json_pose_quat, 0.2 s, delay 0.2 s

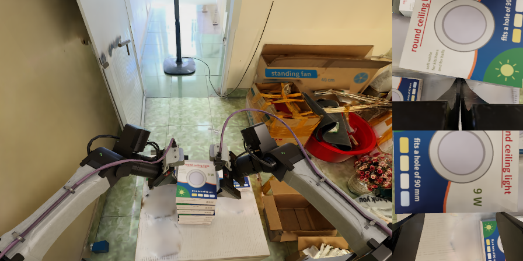R 253 -67 233, 4 79 -61, 100 -3 2, 86. L 253 70 239, 11 -80 -59, -99 -13 0, 0. Camera -60 16 835, 66 -2 -75, -1 -100 2
{"right": {"position": [0.253, -0.067, 0.233], "rotation": [0.302, -0.641, -0.626, -0.326], "gripper": 0.086}, "left": {"position": [0.253, 0.070, 0.239], "rotation": [0.300, 0.670, -0.587, 0.342], "gripper": 0.000}}

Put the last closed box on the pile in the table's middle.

{"right": {"position": [0.260, -0.047, 0.253], "rotation": [0.280, -0.576, -0.649, -0.410], "gripper": 0.087}, "left": {"position": [0.256, 0.060, 0.242], "rotation": [0.319, 0.635, -0.594, 0.376]}}
